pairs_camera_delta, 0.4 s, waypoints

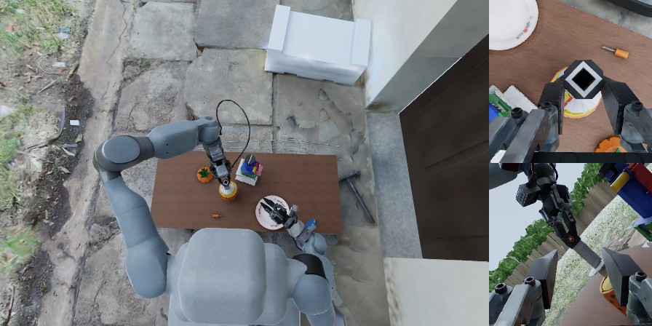R 86 173 1189, -77 -63 2, 32 -37 87, 42. L -84 89 1201, 20 73 66, -92 36 -12, 30. Camera 1529, 0 -31 -95

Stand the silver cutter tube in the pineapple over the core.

R: position x=+0 y=+0 z=+0 rotation rx=+0.0 ry=+0.1 rz=+0.1 grip=+1 | L: position x=+2 y=+0 z=+3 rotation rx=+0.1 ry=+0.3 rz=+1.5 grip=-12
